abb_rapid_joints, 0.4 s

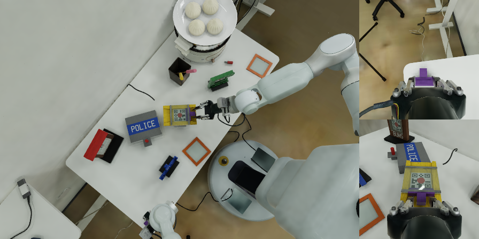R joints -5 41 -63 105 76 -22 23, 504 -51 101, 54 45 -71, 63 -77 0, 37. L joints 23 -18 38 -100 -143 -30 -74, 365 503 60, 5 43 -90, 99 -14 -1, 41. Camera 434 161 1176, 10 -13 -99, -80 -60 0
T_ROB_R: MoveAbsJ [-4.7,40.5,-63.0,105.2,76.4,-22.2,22.6], vmax, fine, tool0;
T_ROB_R: g_MoveTo 37.4;
T_ROB_L: MoveAbsJ [23.4,-18.0,37.7,-99.6,-142.6,-29.8,-74.5], vmax, fine, tool0;
T_ROB_L: g_MoveTo 41.2;

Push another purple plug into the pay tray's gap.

T_ROB_R: MoveAbsJ [-4.5,38.9,-62.7,107.1,76.6,-22.6,22.9], vmax, fine, tool0;
T_ROB_R: g_MoveTo 38.0;
T_ROB_L: g_MoveTo 42.4;
